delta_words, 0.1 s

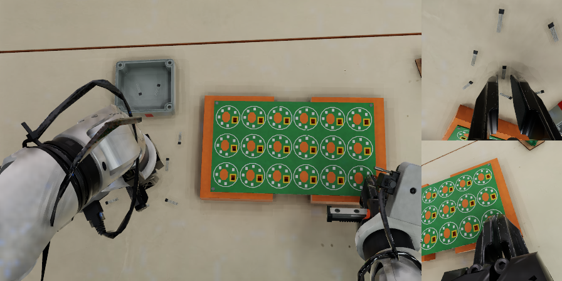R 136 646 120, 3 64 77, 100 1 -4, 1. L -140 678 139, 1 100 -1, -44 1 90, 14. Camera 690, -8 96 26, 100 8 0

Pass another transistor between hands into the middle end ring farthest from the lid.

R down 3 near 1 tipaway 0 close 1 L down 2 near 1 tipaway 0 open 1
